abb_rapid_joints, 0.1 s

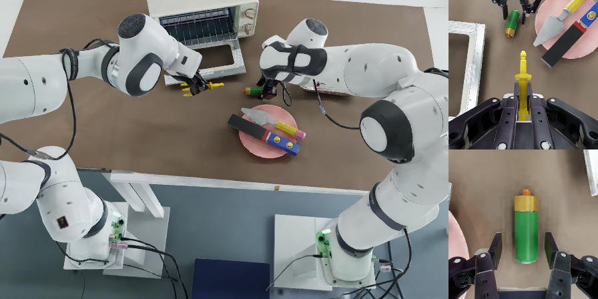R joints 23 9 4 -131 31 145 -89, 466 -103 15, -4 34 -94, 100 5 -3, 52. L joints -64 -26 22 -149 -9 149 39, 373 84 171, 15 -42 -90, -94 -34 0, 12. Camera -223 -1 1111, 38 1 -92, 7 -100 2
T_ROB_R: MoveAbsJ [23.5,9.0,4.2,-131.2,31.1,145.4,-89.2], vmax, fine, tool0;
T_ROB_R: g_MoveTo 51.8;
T_ROB_L: MoveAbsJ [-64.0,-25.9,21.9,-148.8,-9.2,148.8,38.9], vmax, fine, tool0;
T_ROB_L: g_MoveTo 11.7;

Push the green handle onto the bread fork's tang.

T_ROB_R: MoveAbsJ [23.7,9.6,4.6,-131.6,31.7,147.7,-89.7], vmax, fine, tool0;
T_ROB_R: g_MoveTo 51.9;
T_ROB_L: g_MoveTo 0.1;
